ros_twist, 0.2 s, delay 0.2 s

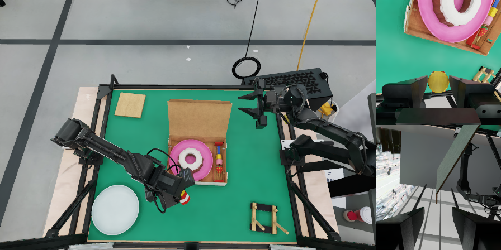R 135 -186 271, 4 100 0, -99 4 -16, 39. L -172 55 147, -11 -40 -91, 30 -89 35, 38. Camera -284 9 1012, 40 1 -91, 1 -100 -1

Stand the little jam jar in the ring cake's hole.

right_twist: {linear: {x: 0.000, y: 0.000, z: 0.000}, angular: {x: 0.00, y: 0.00, z: 0.00}}
right_gripper: {position: 0.040}
left_twist: {linear: {x: 0.055, y: -0.017, z: 0.003}, angular: {x: 0.13, y: -0.31, z: -0.23}}
left_gripper: {position: 0.027}
